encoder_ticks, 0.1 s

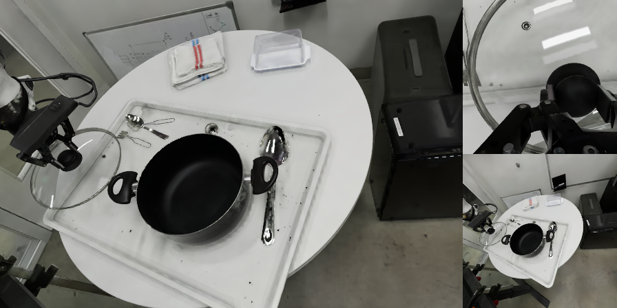R joints 21 36 7 -132 13 168 -75, 434 248 131, -4 9 -99, -100 0 4, 46. Camera 358 -449 615, 38 48 -79, 48 -83 -27
2288,2458,2131,548,2196,3964,1190,46

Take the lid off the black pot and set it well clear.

2254,2494,2158,552,2202,4015,1168,5
